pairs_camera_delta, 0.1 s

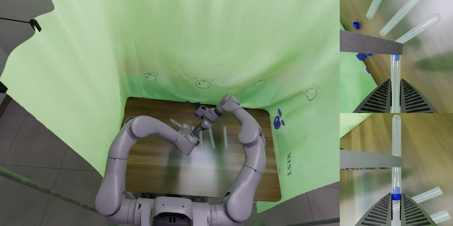R 155 133 1383, -53 58 61, 33 -52 79, 16. L 89 100 1381, 2 -15 99, -53 84 14, 17. Camera 1334, 0 -53 -85

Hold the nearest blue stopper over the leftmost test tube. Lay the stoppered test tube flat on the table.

R: position x=-7 y=-4 z=-1 rotation rx=-0.1 ry=-0.4 rz=+0.8 grip=-16 | L: position x=+1 y=+0 z=+0 grip=-17
